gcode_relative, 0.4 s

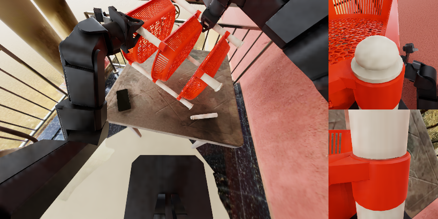R 796 -170 294, 50 9 -86, 72 -59 35, 21. L 641 109 357, 77 -64 -9, -12 -28 95, 23. Base. Camera 216 24 511, 50 1 -87, 0 -100 -1

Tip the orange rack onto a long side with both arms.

T1 G91 G1 X-1.7 Y7.7 Z-16.1 A-6.8 B4.4 C4.9 S0.0
T2 G91 G1 X-21.3 Y-2.1 Z-39.8 A-7.1 B4.5 C4.7 S0.0
